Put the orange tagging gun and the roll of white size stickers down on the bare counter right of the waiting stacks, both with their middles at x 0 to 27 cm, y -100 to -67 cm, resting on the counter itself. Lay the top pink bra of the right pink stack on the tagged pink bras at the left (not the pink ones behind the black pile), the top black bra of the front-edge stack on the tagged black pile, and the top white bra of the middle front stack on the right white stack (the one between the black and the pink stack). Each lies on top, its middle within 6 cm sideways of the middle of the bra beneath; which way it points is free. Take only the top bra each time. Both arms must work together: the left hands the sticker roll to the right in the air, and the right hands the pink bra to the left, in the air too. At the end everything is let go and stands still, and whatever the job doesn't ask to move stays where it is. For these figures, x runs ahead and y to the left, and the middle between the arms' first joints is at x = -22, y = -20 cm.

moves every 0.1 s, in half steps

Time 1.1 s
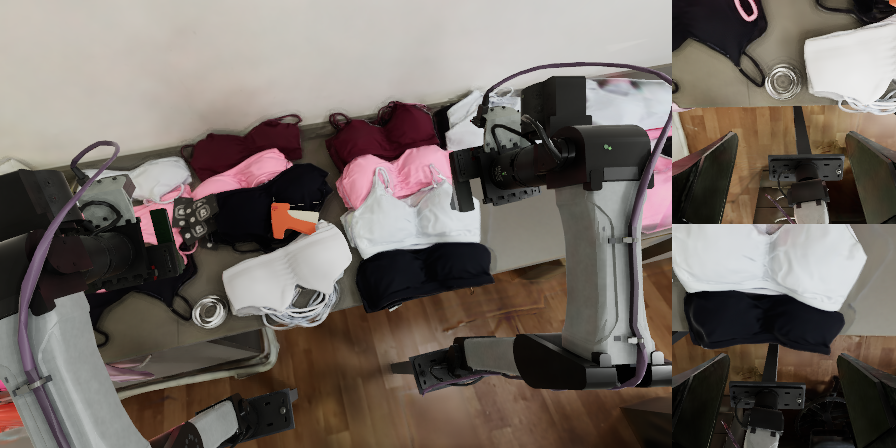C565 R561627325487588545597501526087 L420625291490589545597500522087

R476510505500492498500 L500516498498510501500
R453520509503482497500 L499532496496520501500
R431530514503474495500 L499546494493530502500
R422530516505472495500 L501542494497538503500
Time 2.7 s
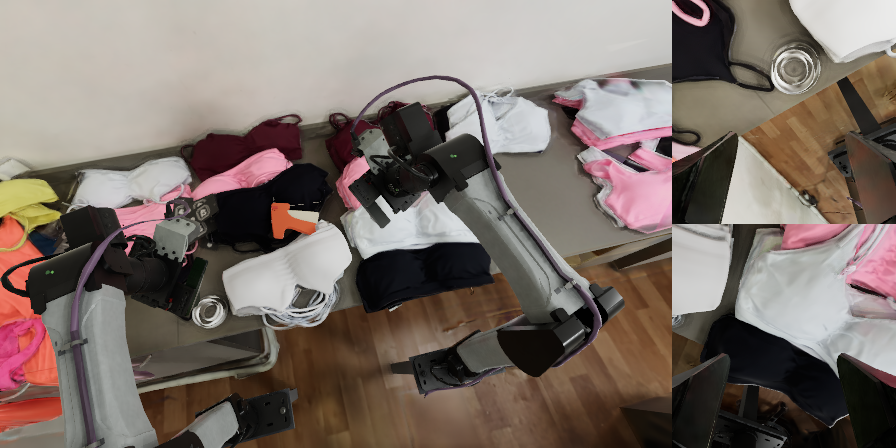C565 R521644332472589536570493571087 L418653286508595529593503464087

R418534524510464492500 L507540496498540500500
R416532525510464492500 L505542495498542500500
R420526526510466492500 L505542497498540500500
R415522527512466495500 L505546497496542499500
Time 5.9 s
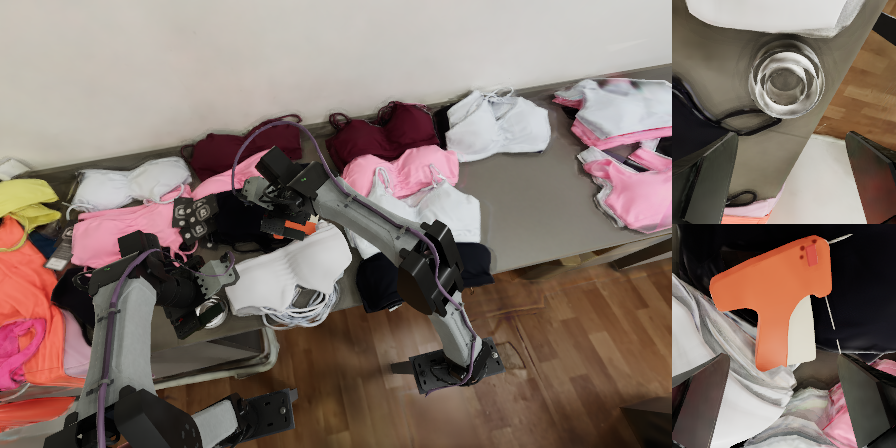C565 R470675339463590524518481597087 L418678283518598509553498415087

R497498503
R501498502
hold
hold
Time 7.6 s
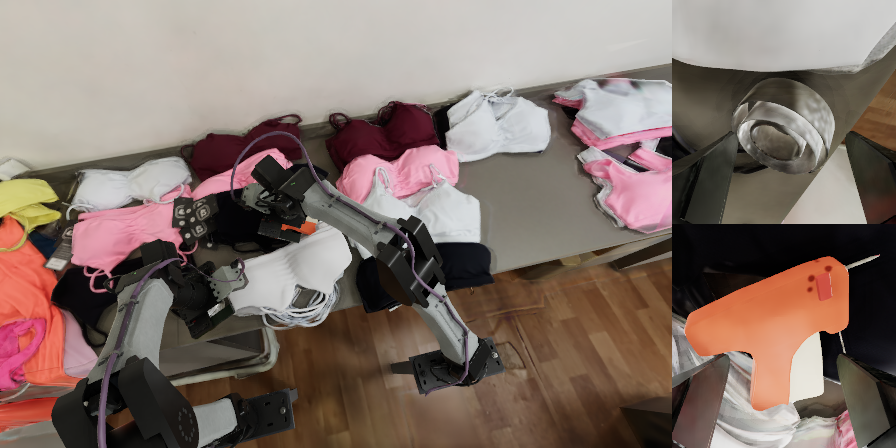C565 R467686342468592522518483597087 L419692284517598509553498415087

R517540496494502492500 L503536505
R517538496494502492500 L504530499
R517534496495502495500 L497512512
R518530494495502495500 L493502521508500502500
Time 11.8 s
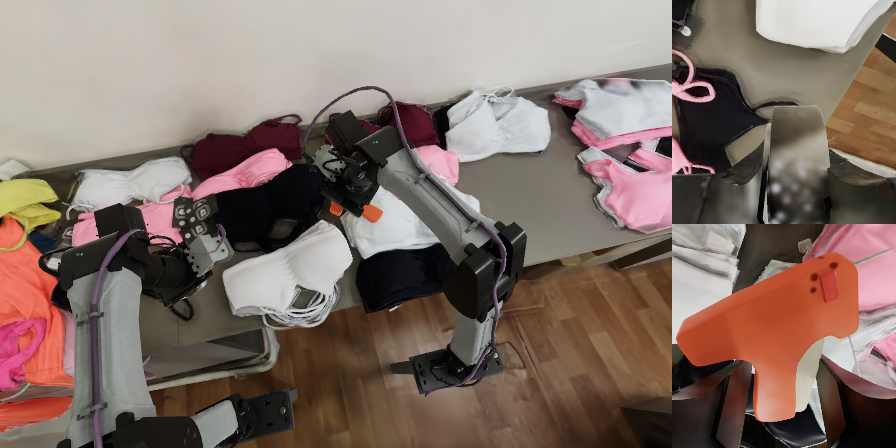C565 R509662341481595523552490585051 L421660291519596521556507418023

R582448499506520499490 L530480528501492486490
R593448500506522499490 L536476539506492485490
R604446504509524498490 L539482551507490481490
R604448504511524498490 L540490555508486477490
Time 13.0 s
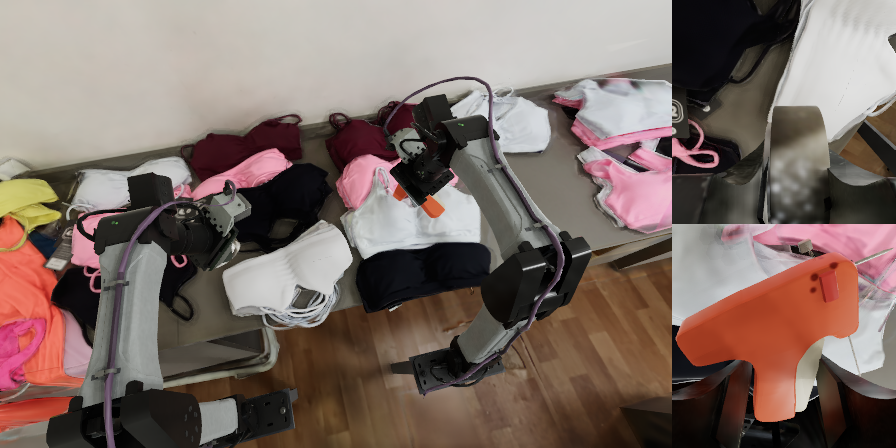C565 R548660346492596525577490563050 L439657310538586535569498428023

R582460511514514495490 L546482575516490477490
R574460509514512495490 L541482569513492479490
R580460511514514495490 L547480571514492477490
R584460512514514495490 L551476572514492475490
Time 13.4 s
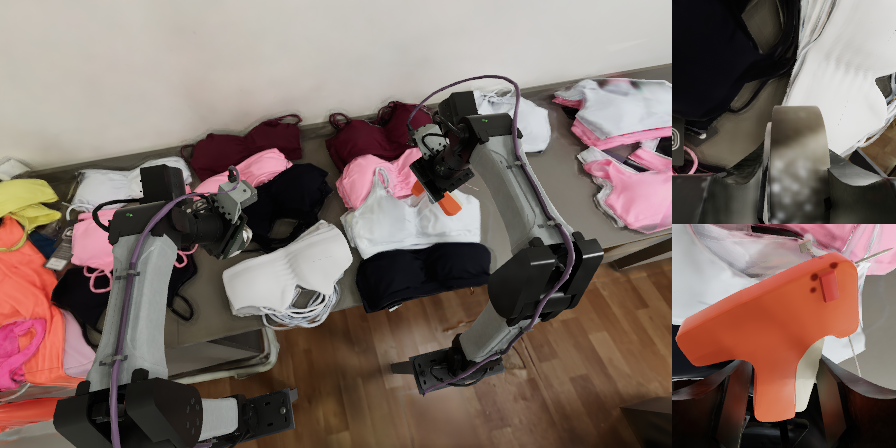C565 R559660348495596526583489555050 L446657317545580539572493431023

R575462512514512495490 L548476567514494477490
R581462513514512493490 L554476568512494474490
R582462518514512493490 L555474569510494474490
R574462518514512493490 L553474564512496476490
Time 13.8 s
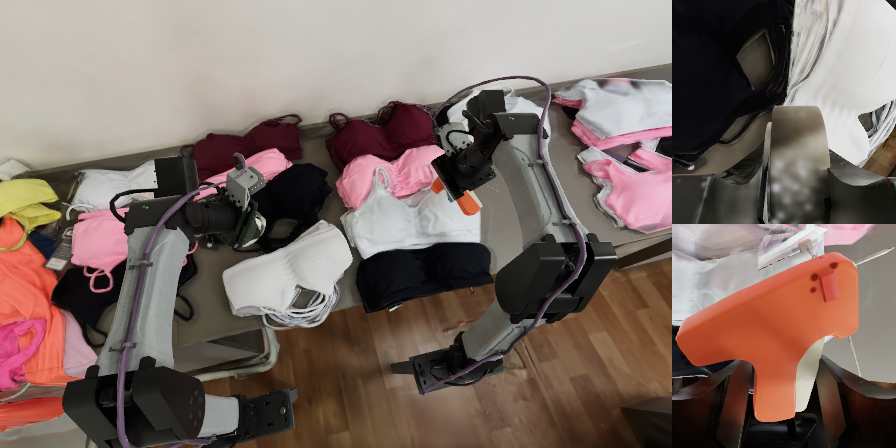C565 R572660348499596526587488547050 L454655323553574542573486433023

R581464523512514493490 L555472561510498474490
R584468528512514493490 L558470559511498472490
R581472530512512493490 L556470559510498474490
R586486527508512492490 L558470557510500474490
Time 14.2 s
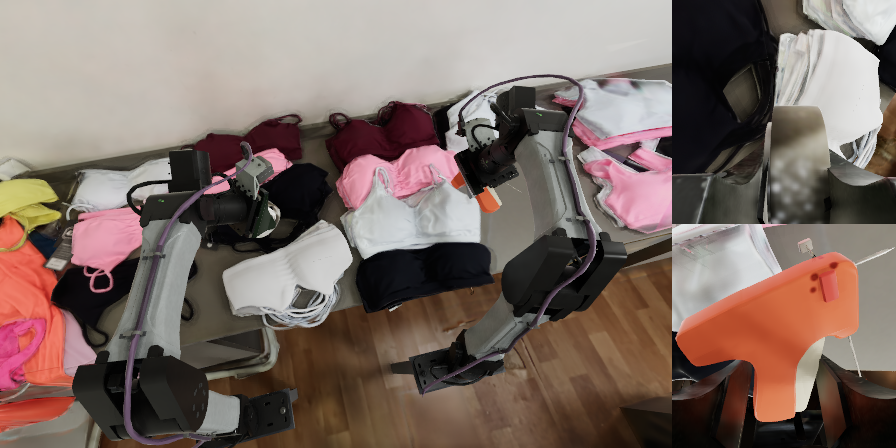C565 R584660350502596528591487538050 L462654328560567543572477435023

R586492529508512492490 L559468555510502474490
R587494533508512492490 L559468553510502474490
R588502537508512492490 L560468551508502473490
R587508541508510492490 L563466548507504473490
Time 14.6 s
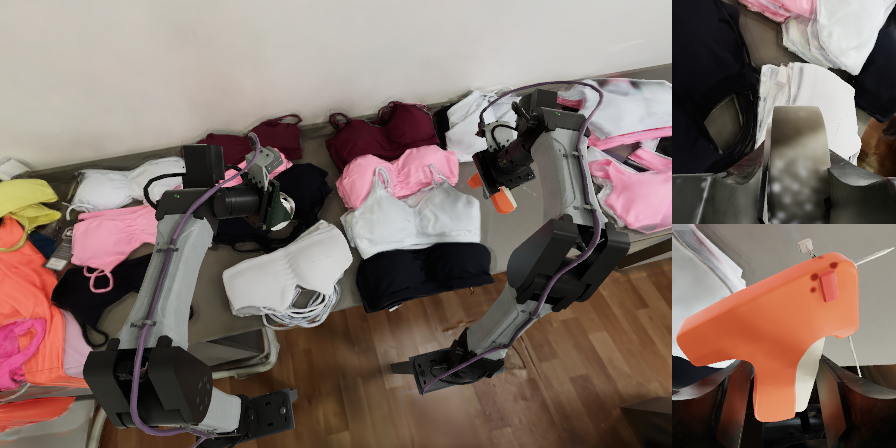C565 R596664352505597525594488531050 L470652331568560542569469435023

R585514541508508492490 L563466548507504473490
R580522542506506491490 L565464544507506473490
R577528541506506491490 L569464539505506470490
R566524541506504491490 L563464536505506472490
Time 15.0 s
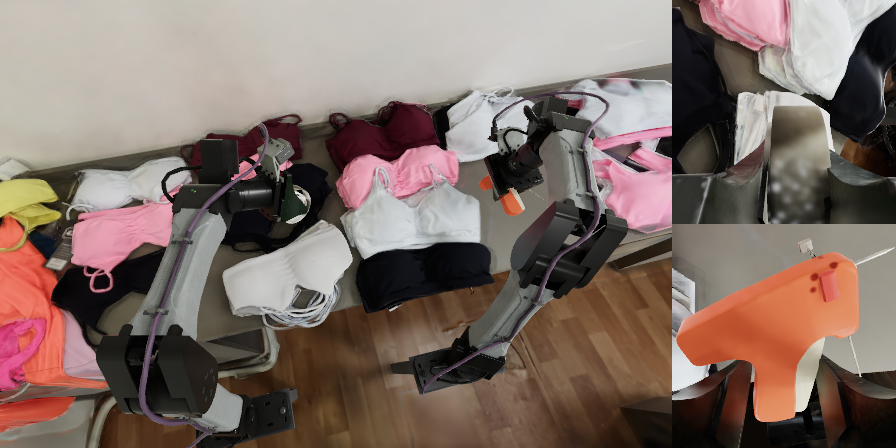C565 R605672355506598521596489526050 L479650334574554540564460435023

R564526540506502491490 L566464534505508472490
R566528543506502491490 L571462531503510472490
R559518539506502491490 L560464531504510476490
R561524537506502491490 L566464526502512474490
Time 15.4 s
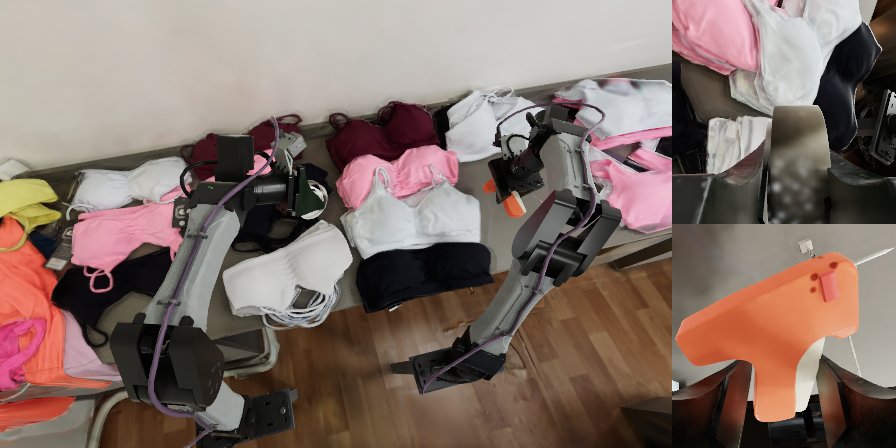C565 R613683358506598518597490523050 L489647335582545535556449434023

R561528535504502493490 L569462521501514471490
R554516533506500491490 L557466520501512478490
R545520527504500493490 L562466517500514475490
R536522523504500493490 L567462514500514473490
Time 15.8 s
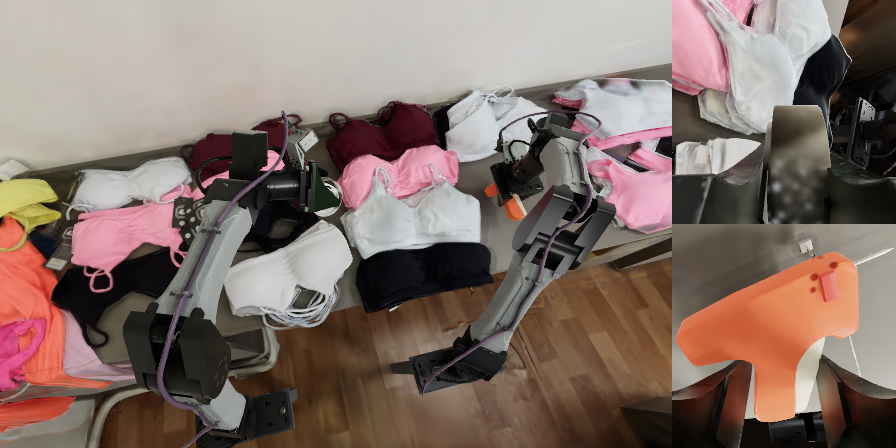C565 R618691360505599515597491521050 L498644335588538529547440435023

R529528523504498493490 L575460512499518471490
R528530521504498493490 L576462510496518472490
R524516518504498493490 L556468514499514477490
R522502511504498493490 L546470513501512480490
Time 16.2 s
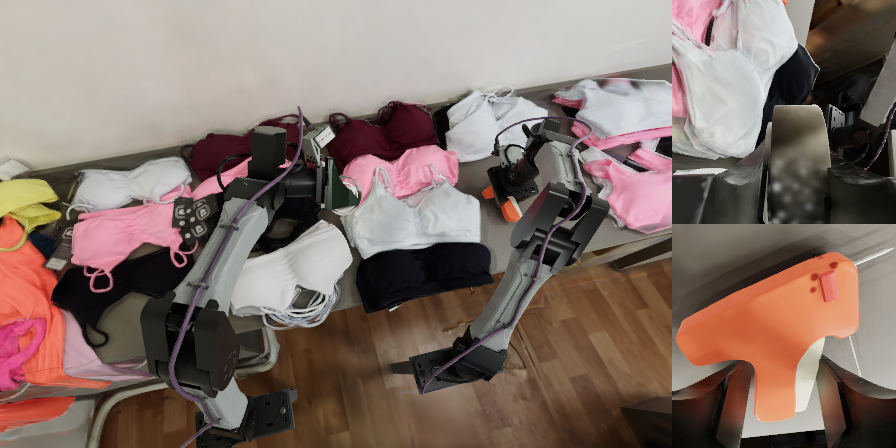C565 R619697362505599515597492521050 L507642334593530521536432436023

R520494509501498494490 L540470514504510482490
R519490507501498494490 L540472514504510482490
R519490507501498494490 L536476515506508485490
R519486507504498493524 L529480515507508487490
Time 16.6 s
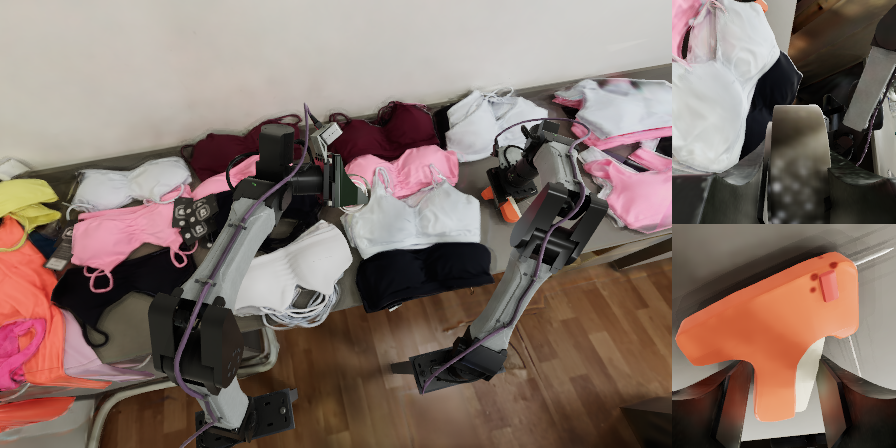C565 R619698362505599515597492522051 L513639334596523517528428437023

R520484509504498493524 L525484514507506489490
R517486506503500495522 L525486514507506489490
R507490506 L527488515507506489490
R503494503 L528490513504508491490
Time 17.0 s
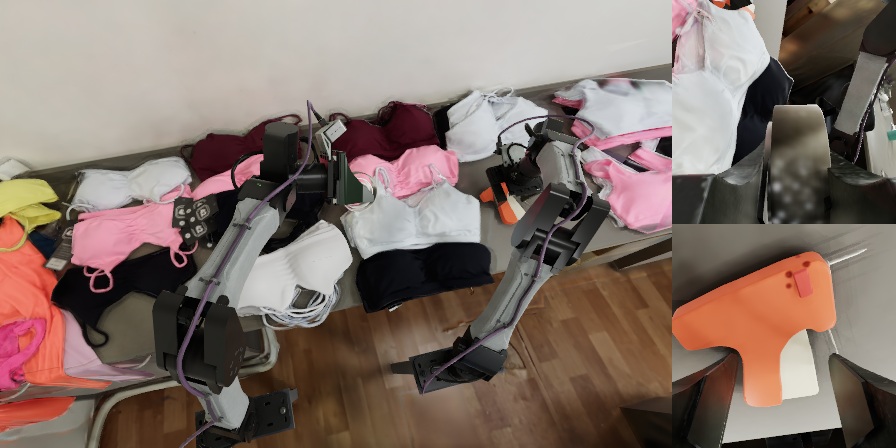C565 R621697363507598517597489522073 L515637334597520515525427437023

L524494512504506491490
L517496514506504493490
L513492515510504494490
L509494514509504496490
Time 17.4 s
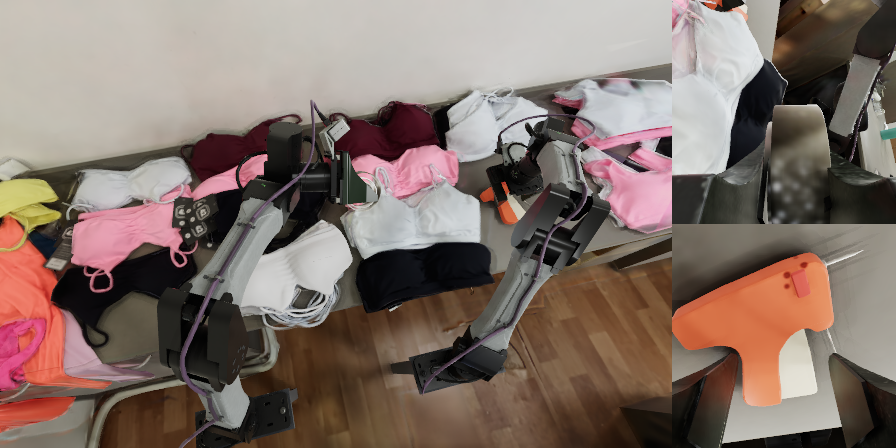C565 R622696363508598517597489522073 L517636333598518513522425438023

L509498514509502496490
L509498514509502498490
L508498516509502498490
L507498514507502498490
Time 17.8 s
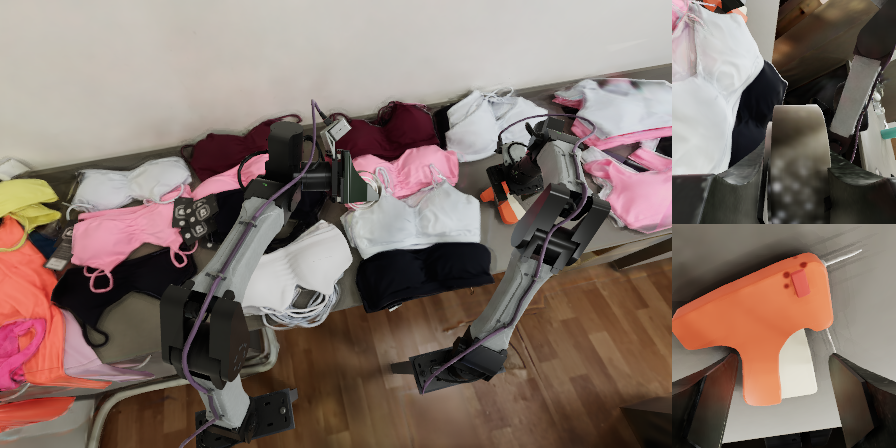C565 R622696364508598517597488522073 L518637334598517512521425437023

L504496509507502498490
L501494504
L501492502
L500494500
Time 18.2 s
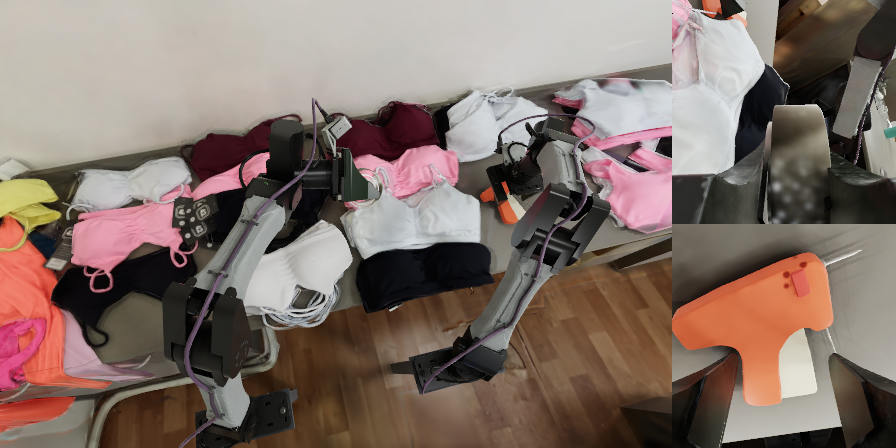C565 R622696363508598517597488522073 L518636335598516512520427435023

hold
hold
R500482498
R500462500500500498500
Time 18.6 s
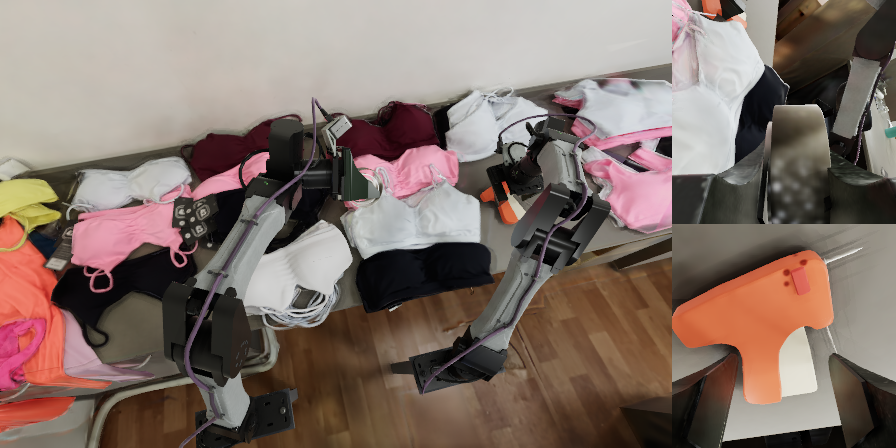C565 R622695363508598517597488522073 L518636335598515512520427434023

R500436500510500494500
R498418500516500492500
R489404493521496491500
R485382494527494490500
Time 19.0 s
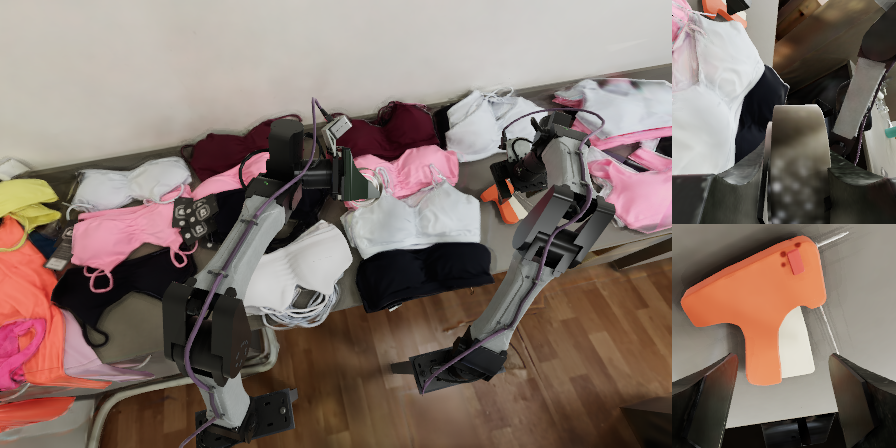C565 R622691363509598518597487521073 L518636335598515512520427434023

R473382492529486492500
R459392490526480496500
R446406485523472499505
R436412485522468503505
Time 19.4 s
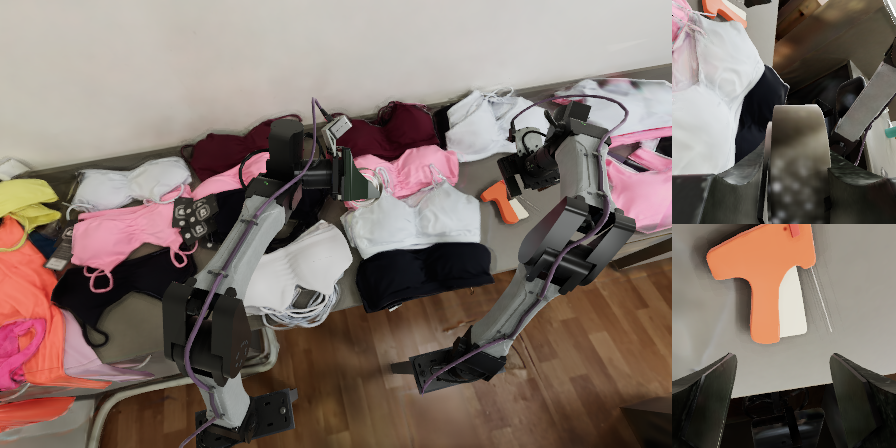C565 R619675358511596527595482526077 L518636335598515512520427434023

R420410483523462506506
R410406482523458508500
R398404478524454510500
R393408474524452512500
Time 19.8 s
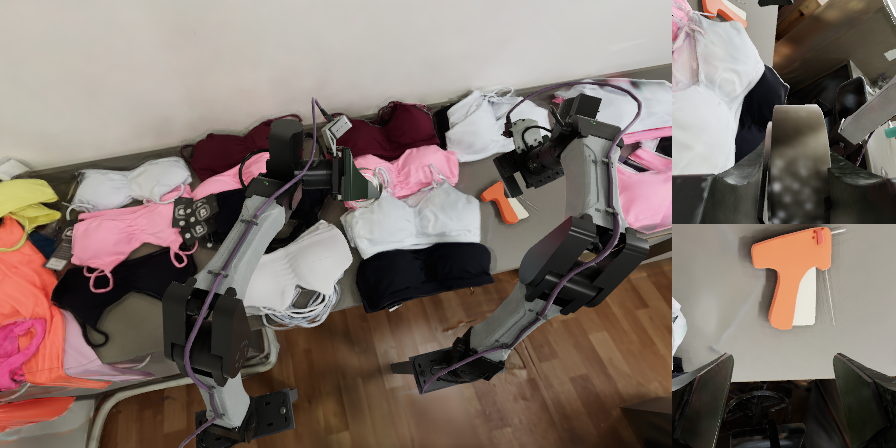C565 R610663355504593537590480540081 L518636335598515512520427434023

R383416472524448512500
R377422475524444512500
R376432478526444512505
R381438482526444512505
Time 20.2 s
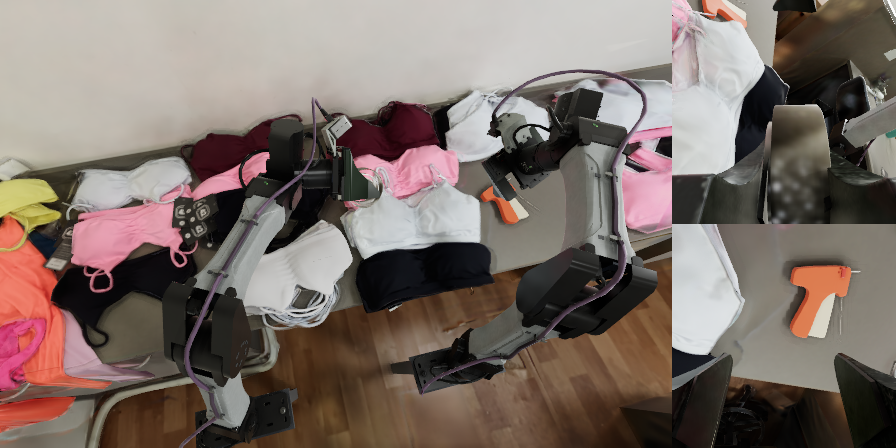C565 R596652351492589545579479557084 L518636335598515512520427434023

R407456486522456509500
R406458490524456510500
R399460490526454510500
R415462496524462510500
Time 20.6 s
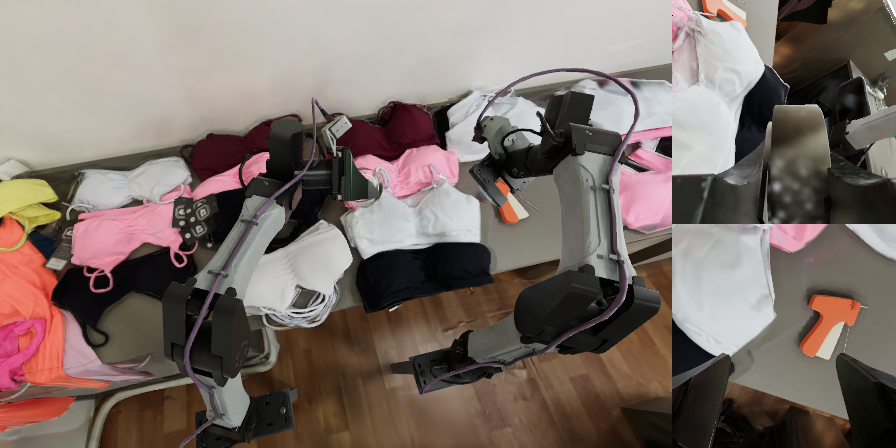C565 R585649349480586547568478570085 L518636335598515512520427434023

R410456499529458509500
R405454502533454510500
R390454496536448511500
R382446494540444512500
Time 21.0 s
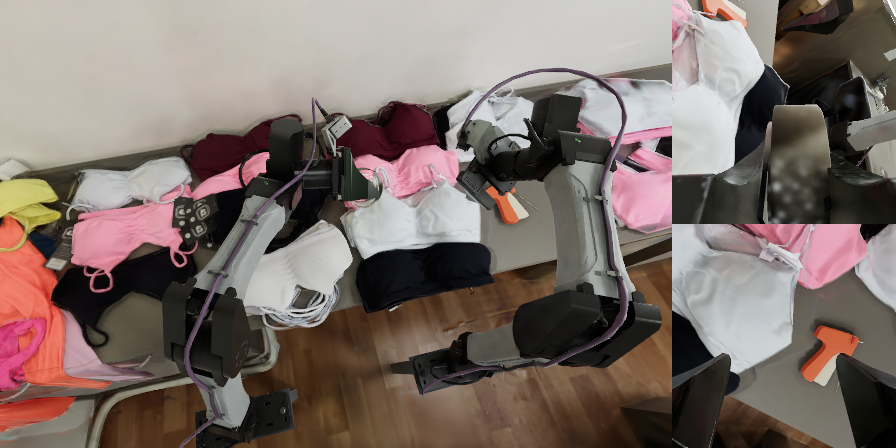C565 R574646348469582549555474579085 L518636335598516512520427435023

R385442491542444512500
R385440489544444513500
R387444483544444515500
R388444477544444515500
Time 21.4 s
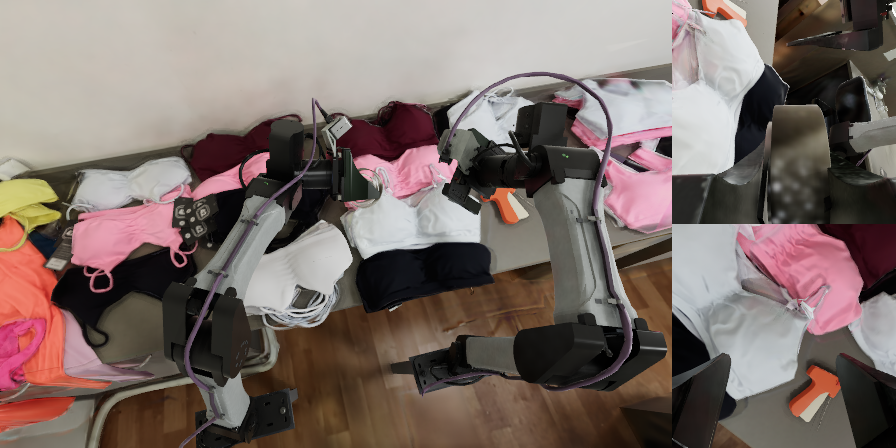C565 R562642346456575550539466586085 L518636335598516512520427435023

R390442471544444515500
R391442468546444515500
R391442464545444517500
R393442458545444517500
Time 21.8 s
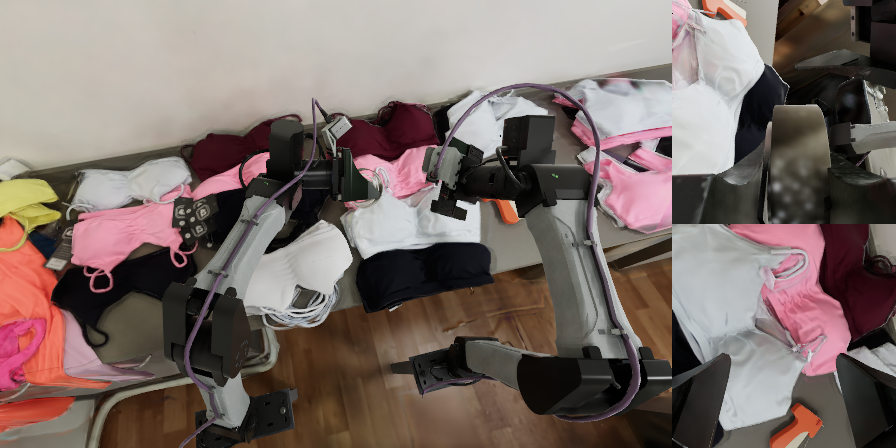C565 R549638341442566548520455587085 L518636335598516512520427435023

R399442459543446517500
R408446462539450516500
R420450464536456515500
R441460473530466513500
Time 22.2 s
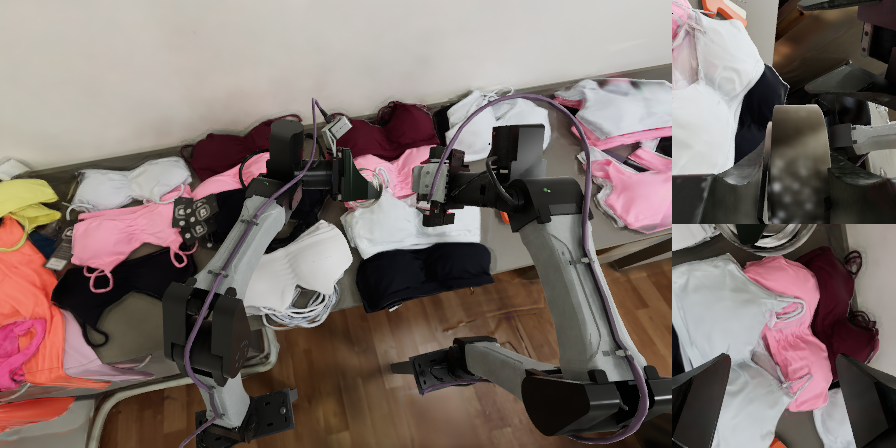C565 R538634337430558542505445583085 L518636335598516512520427435023

R447464473528470513500
R449464473526474512500
R449462473524474512500
R451462474524474512500
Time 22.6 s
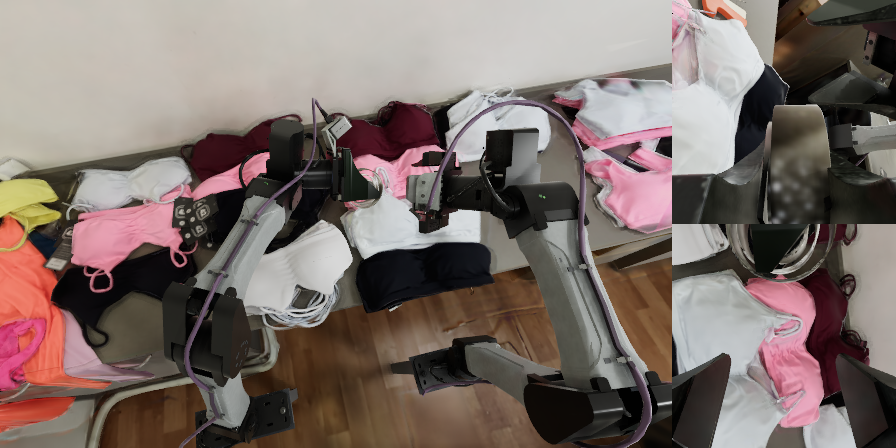C565 R533633334426555539499441581085 L518636335598516512520427435023

R457464475522476511500
R459464476522478511500
R459466474521478513500
R459466474521478513500
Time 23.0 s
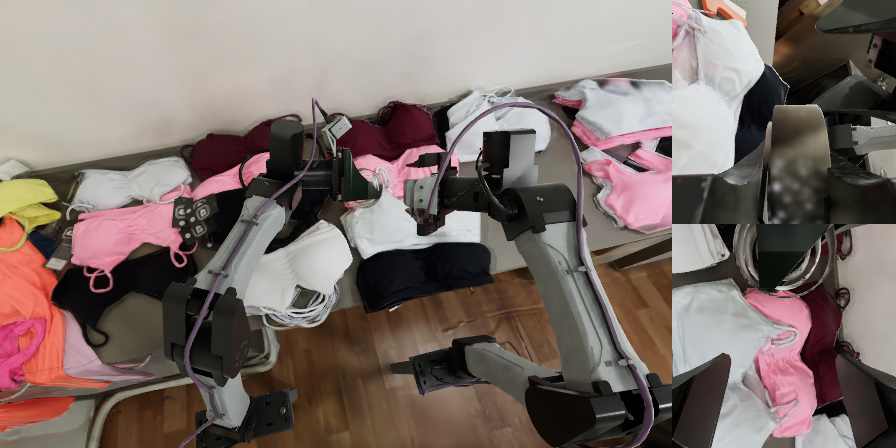C565 R530631333423552537495438578085 L518636335598516512520427435023

R463468475520480513500
R468470478518482510500
R472472481516486510500
R474474481514486510500
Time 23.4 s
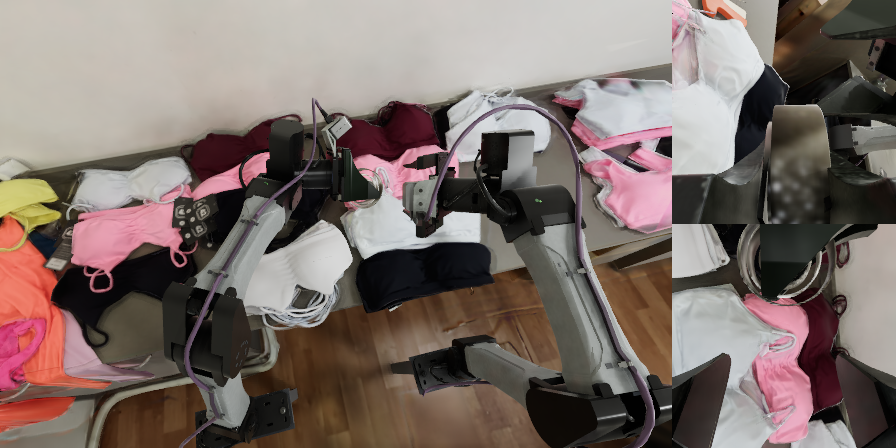C565 R529631333422551536494436577085 L518636335598516512520427435023

R474474481514486510500
R476474482514488510500
R479476485512490509500
R488482491509494506500
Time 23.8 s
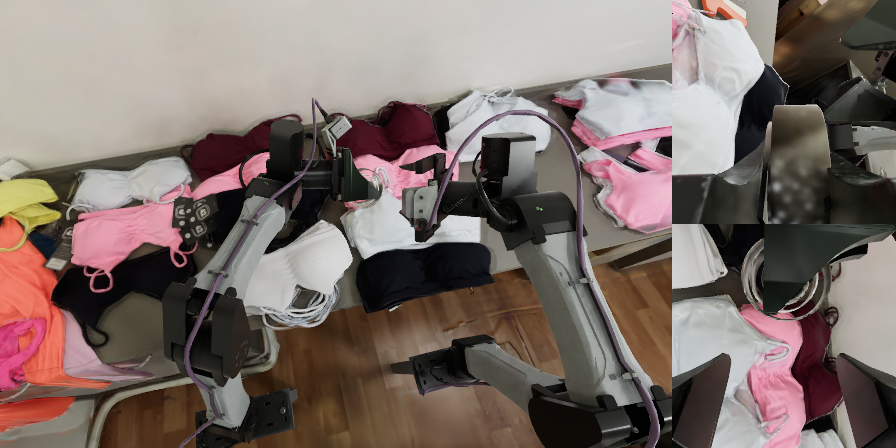C565 R526628331419547535492432573085 L518636335598516512520427435023

R494490499505496503500
hold
R500504500
R502506500
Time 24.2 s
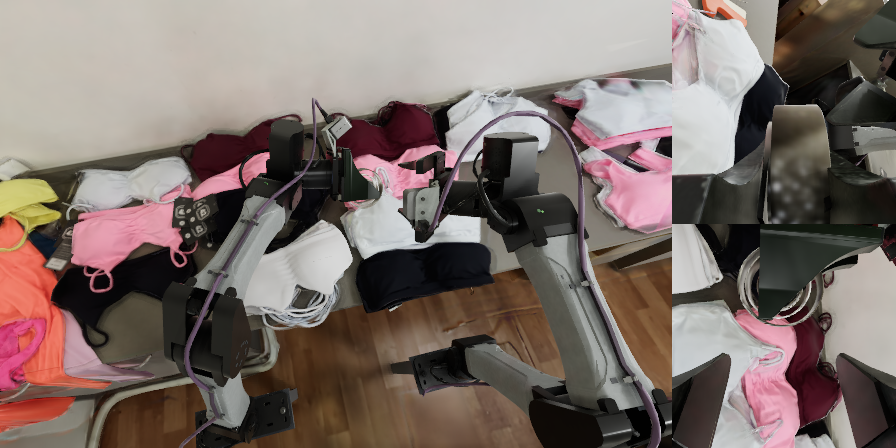C565 R526627330417545534492431572085 L518636335598516512520427435023

R502506500
hold
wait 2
R493508504497506505500
R482516506496512509500
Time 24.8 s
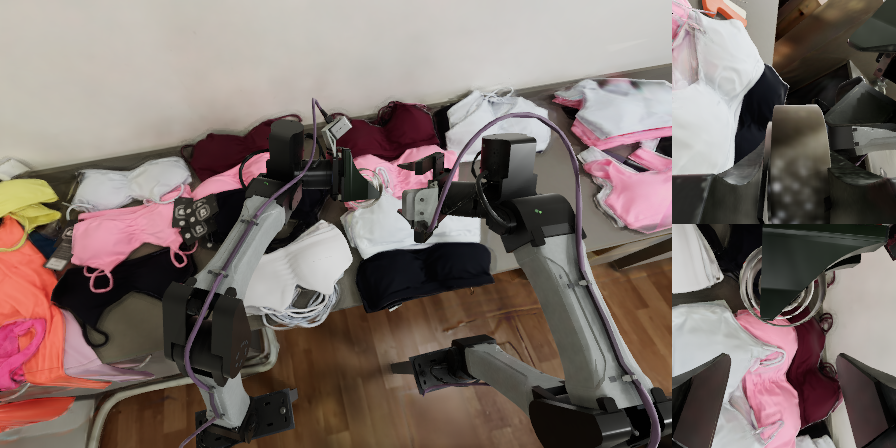C565 R526628331417545534492431572085 L518636335598516512520427435023

R475518508494516515500
R474508514496522518500
R476500525500528518500
R473500528499530520500
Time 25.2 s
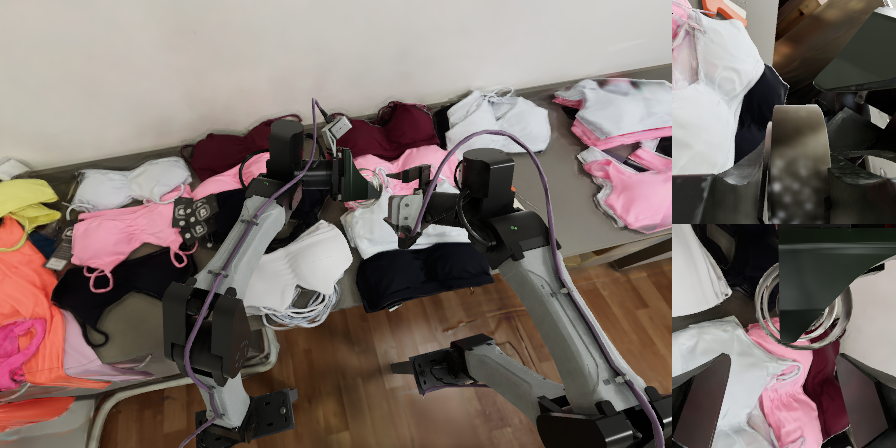C565 R519634329416541536501435576085 L518636335598516512520427435023

R470496532500528518500
R471488534501526515500
R475482535503524513500
R485484529504518509500
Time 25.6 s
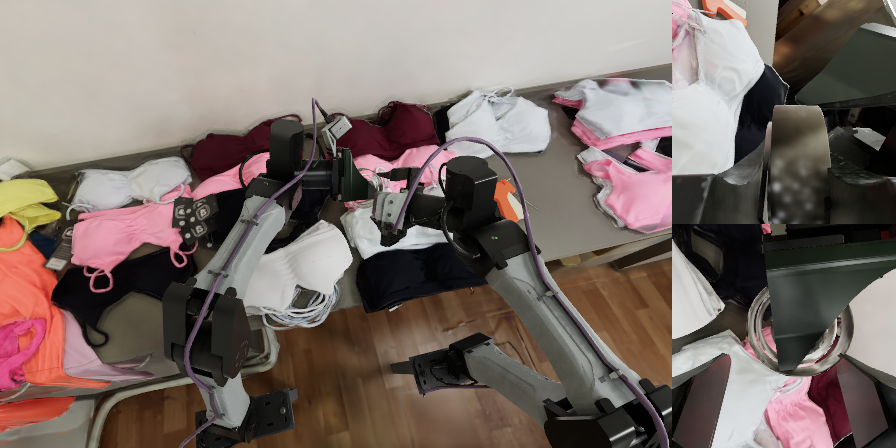C565 R515635331417537542509435576085 L518636335598516512520427435023

R486492525501514506500
R488496524499512504500
R486498523500510502500
R486498523501510502500
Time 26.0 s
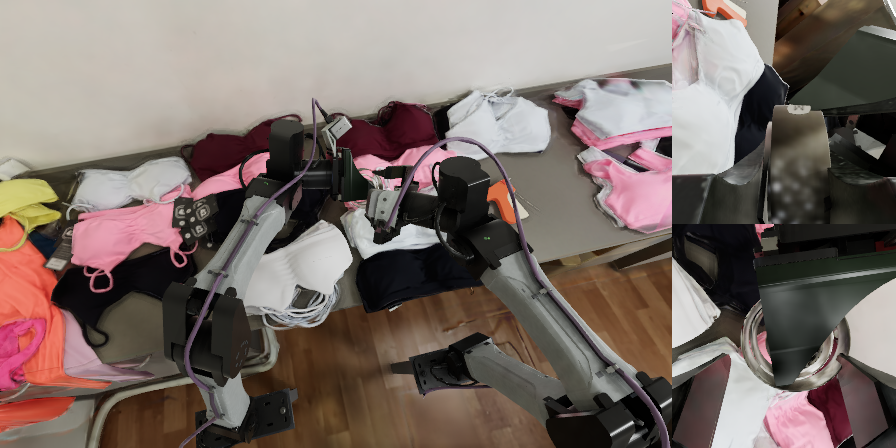C565 R512635333417535544512435575085 L518636335598516512520427435023

R485496521501508502500
R483496521500508502500
R488498518500508502500
R492496517498508501500
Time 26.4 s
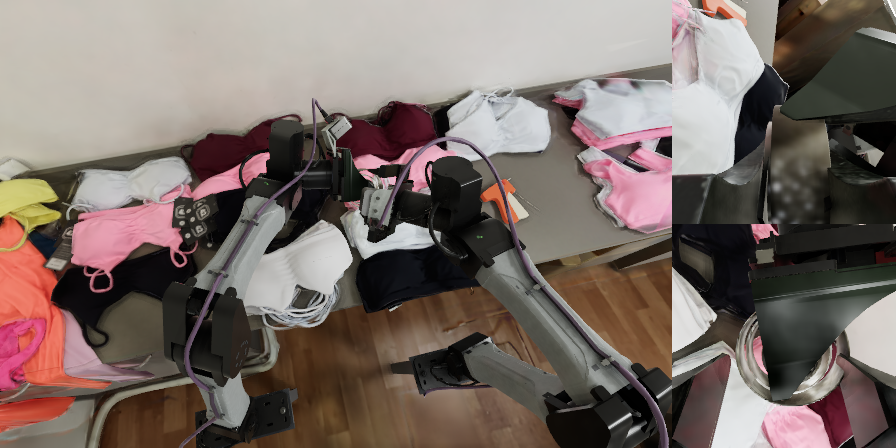C565 R510635334418535545513434574085 L518636335598516512520427435023

R497494514498506501460
R497494514498506501460
R497500505495504503460 L501498504
R497500505496502501460 L501496504
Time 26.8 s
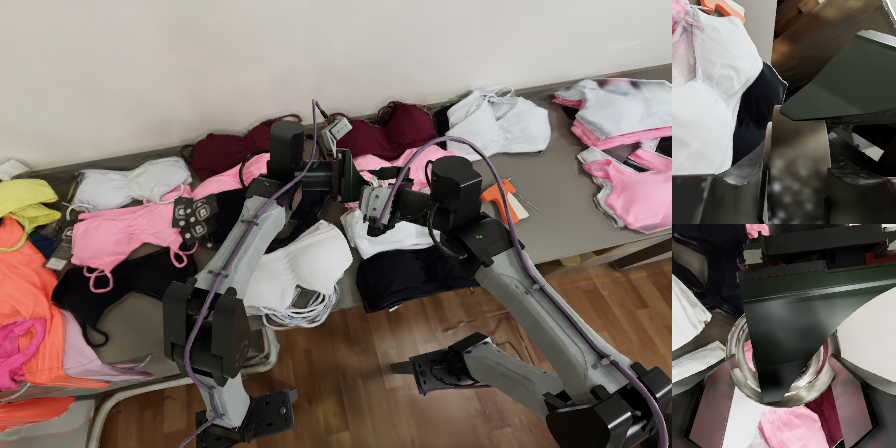C565 R510634335418534547514433573072 L518637335598516511519426436023

R497500505496502501460 L501496504
R497500505 L501496504
L501496502
L502496500
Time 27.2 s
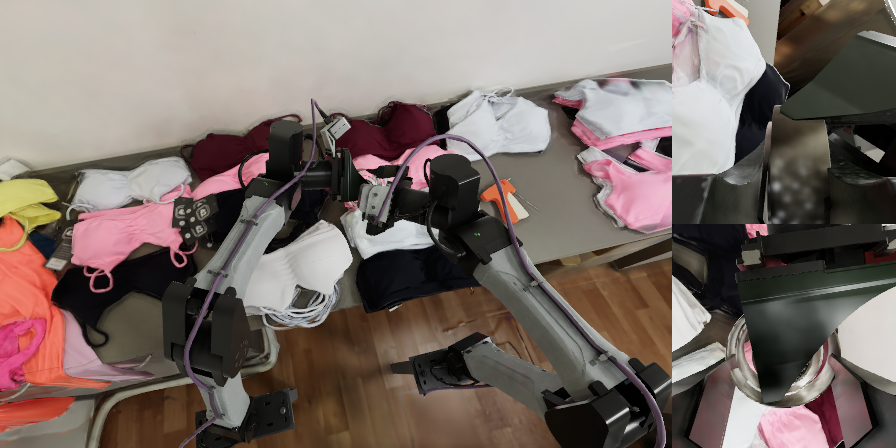C565 R509635336418534546514434574072 L518637335598516513521426436023

L502496499
L502496499
L502496499
L502496499
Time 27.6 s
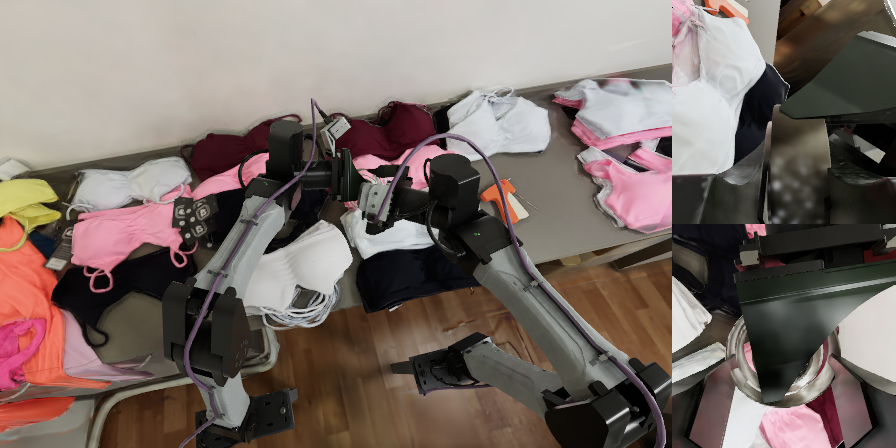C565 R509635336418534547515435574072 L518637335598516513521426436023

L502496499
L502496499
L502496499
L502496499
L502496499
L502496499
L502496499
L502496499
L502496499
L502496499
L502496499
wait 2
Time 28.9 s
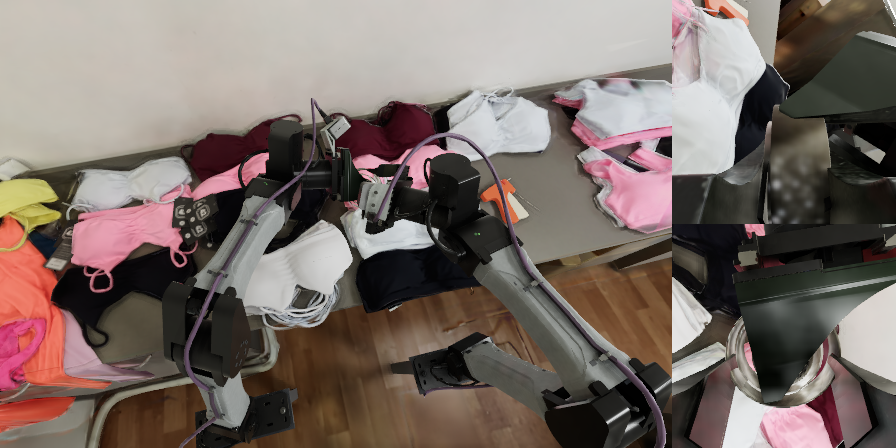C565 R509634336419534547516435574072 L518637335598516513521426436023

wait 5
L502498499502500500533
L502498499502500500533
L500498498500500500529
R502494500 L488508505493496502500
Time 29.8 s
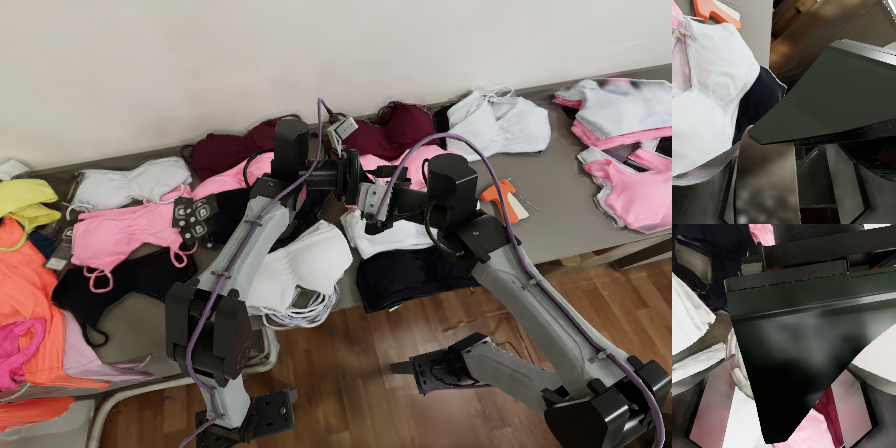C565 R509635335418535546515436575072 L520635334599514510517429432055

R504492501 L481512510491492502500
R504492501 L486512509491492502500
R504492501 L486512507491494502500
R504494501 L488512507491494502500
R502494500 L491512504491494502500
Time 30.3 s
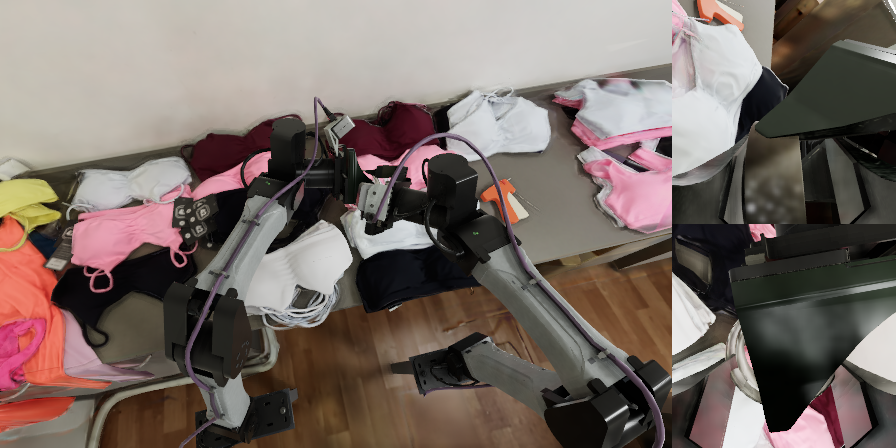C565 R509635335418535546515436575072 L519635335598514511518429432055

R518496502 L468506496491496502500
R534498506 L441502490491496502500
R546502505 L417496484493498502500
R538504503 L437488481
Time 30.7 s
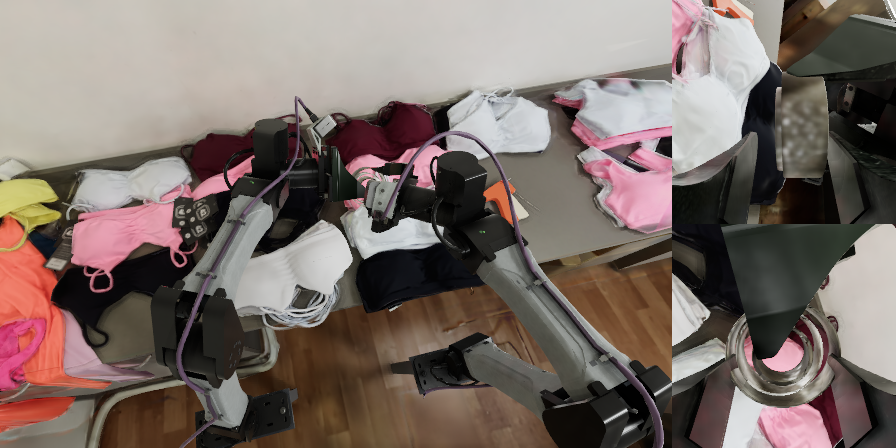C565 R513634337418534547516435574072 L509635336597516516522427436055

R545512501498502500490 L444478466507500504500
R555520503494504501490 L447474456513498505500
R550522504494504501490 L461478458511500505500
R557526510489514502490 L465474465515494506505
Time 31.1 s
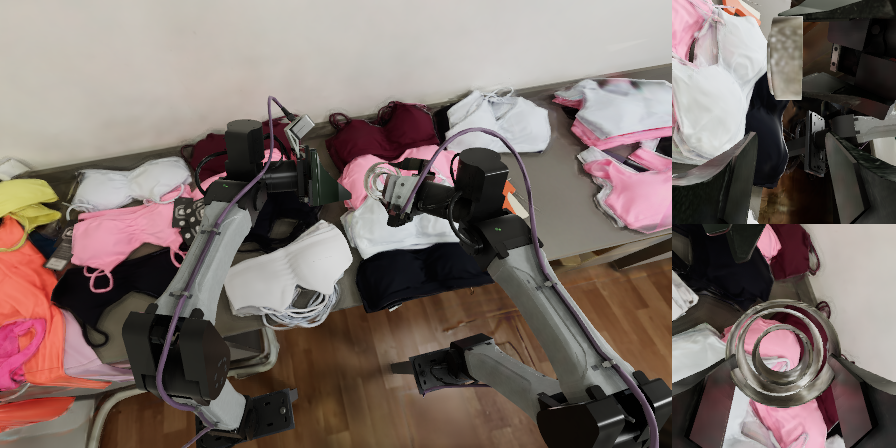C565 R521634339420533550520435574072 L501630333596517520526431433056

R563528513485520503490 L471480468515492508505
R557526512485520503490 L482494471510492509500
R566528518482528506490 L481488477514488510500
R569528523477532509490 L478488478518484512500
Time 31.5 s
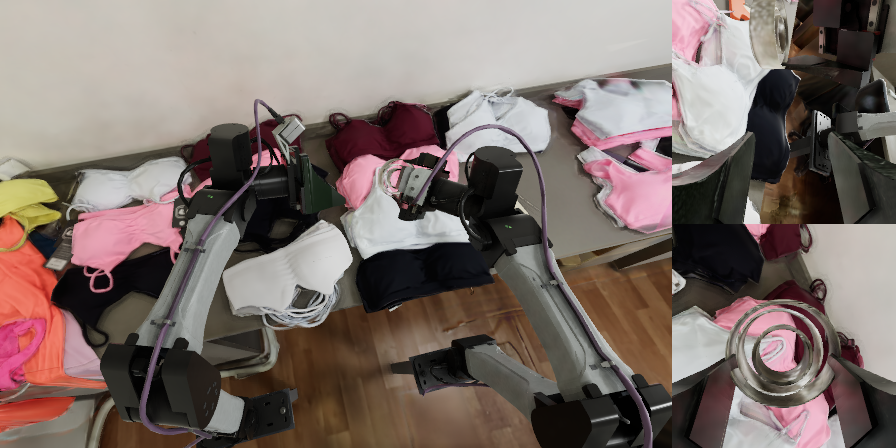C565 R529635342425534557528438574072 L498626328595518525531436429059

R561528519480530507490 L481494483514484512500
R570528525477536509490 L481488485518482512507
R577532531475540508490 L479486485520480513507
R569530529478536507490 L482494490516482512500
